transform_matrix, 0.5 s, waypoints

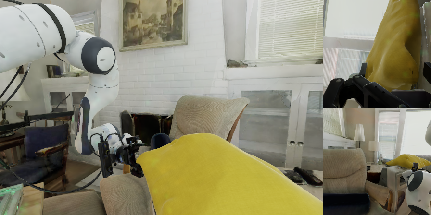R 452 55 277, 19 -95 24, 5 -23 -97, 85. Camera 204 -437 532, 52 84 -14, 85 -53 -1
matrix: -0.981 0.045 0.188 0.452 -0.194 -0.232 -0.953 0.055 0.001 -0.972 0.237 0.277; gripper: 0.085

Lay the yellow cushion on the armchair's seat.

matrix: -0.982 0.048 0.182 0.455 -0.188 -0.255 -0.948 0.041 0.001 -0.966 0.260 0.278; gripper: 0.024
